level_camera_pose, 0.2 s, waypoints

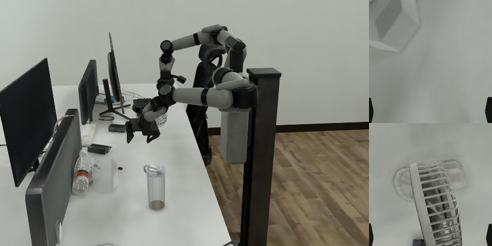R -101 624 2152, -1 100 0, -22 0 -98, 80. L -182 628 1522, -33 88 34, 89 17 43, 80. Base. Camera 864, 0 34 94, 100 0 0
R475656788499600500478500402080 L454657630467588534589517543080 B500500500

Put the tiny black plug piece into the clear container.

R475656788500600501479501402081 L449665643476592531593512536068 B500500499
